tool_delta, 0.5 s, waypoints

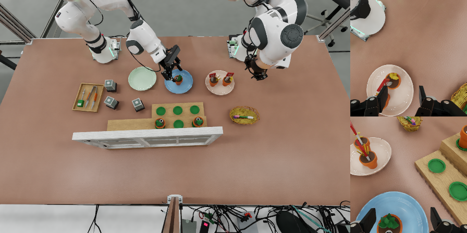R 4 780 537, 55 79 -27, -45 1 -89, 86. L 393 693 495, 11 95 29, 53 19 -83, 54. Camera 935, -2 94 33, 100 2 0

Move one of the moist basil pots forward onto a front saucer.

R640671599477519524500 L500500500500500500501
